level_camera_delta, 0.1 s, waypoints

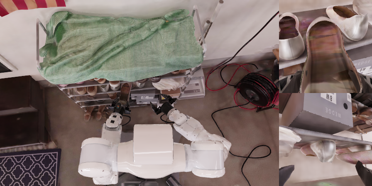R 121 1432 444, -54 44 72, -80 0 -60, 87. L -100 1457 433, 22 54 81, 97 -1 -25, 64. Camera 1362, 1 95 32, 100 -1 0

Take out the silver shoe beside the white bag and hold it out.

R482497510495506497500 L473484467501507501460
